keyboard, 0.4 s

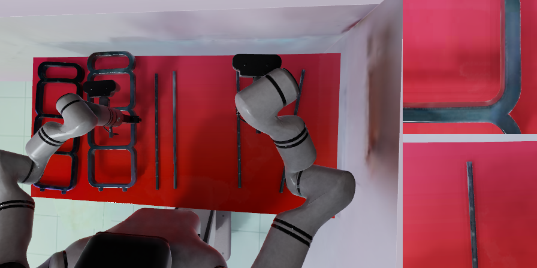R 61 691 66, 0 100 1, 100 0 -4, 41. L -351 818 51, 0 100 -1, 100 0 2, 14. Camera 858, -12 99 0, 99 12 0

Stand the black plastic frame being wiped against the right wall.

R> a17 r1 s1 L> d29 r32 s34 e25 x14
